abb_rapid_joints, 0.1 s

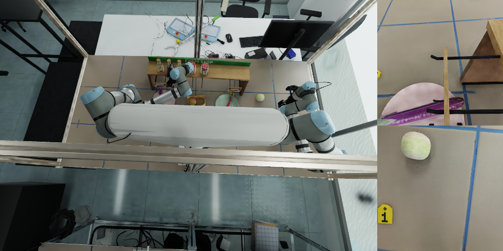R joints 84 -109 115 -93 136 1, 354 -744 226, -5 3 -100, 10 -99 -4, 88. L joints -42 -146 -85 -43 -97 -136, 539 250 215, -4 64 -77, 100 -2 -7, 30. Camera -233 23 1540, 29 2 -96, 4 -100 -1
T_ROB_R: MoveAbsJ [83.8,-108.9,115.1,-93.1,136.4,0.9], vmax, fine, tool0;
T_ROB_R: g_MoveTo 87.6;
T_ROB_L: MoveAbsJ [-41.7,-145.9,-84.9,-43.2,-96.9,-136.4], vmax, fine, tool0;
T_ROB_L: g_MoveTo 29.8;

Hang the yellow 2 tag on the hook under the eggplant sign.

T_ROB_L: MoveAbsJ [-42.4,-147.7,-85.5,-40.8,-97.1,-135.7], vmax, fine, tool0;
T_ROB_L: g_MoveTo 62.1;
